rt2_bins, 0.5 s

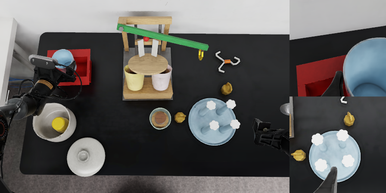R 227 -323 327, 54 -7 -84, -13 -99 0, 86. L 506 281 112, 85 -21 -49, -25 -97 0, 72. Camera 149 -6 859, 28 -1 -96, -2 -100 0

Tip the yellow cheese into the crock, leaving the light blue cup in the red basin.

0 128 128 128 128 128 128 38 128 128 112 128 128 128 102
